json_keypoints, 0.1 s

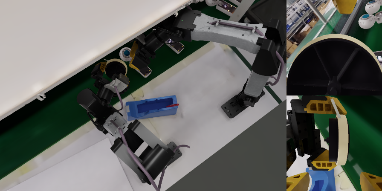R 366 103 201, 10 78 -62, 73 -48 -49, 55. L 388 177 146, 62 -76 -19, -69 -42 -59, 88. Camera 98 243 896, 19 -13 -97, -57 -82 0
{"right": {"points": [354.3, 9.2, 275.4, 339.1, 121.0, 219.8, 393.6, 84.8, 183.0]}, "left": {"points": [313.1, 268.5, 168.6, 350.2, 154.4, 114.5, 424.9, 199.8, 177.6]}}

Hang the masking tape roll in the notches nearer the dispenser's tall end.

{"right": {"points": [370.0, 9.4, 271.6, 351.3, 123.6, 222.0, 406.1, 89.7, 181.7]}, "left": {"points": [312.9, 268.2, 168.7, 354.1, 156.7, 118.1, 420.7, 197.0, 174.3]}}
